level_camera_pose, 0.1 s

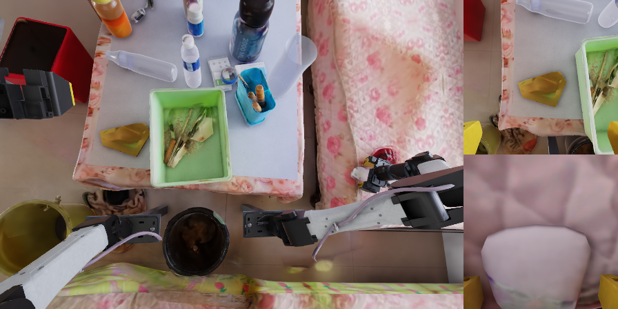R 642 706 53, 0 100 -1, -38 -1 -93, 80. L -292 317 155, 2 89 46, 100 -1 -1, 94. Camera 1140, 12 98 18, 99 -12 0
R661676263500600499462499407080 L427579289502589546600499499094

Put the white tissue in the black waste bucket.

R658678264498600499465498406079
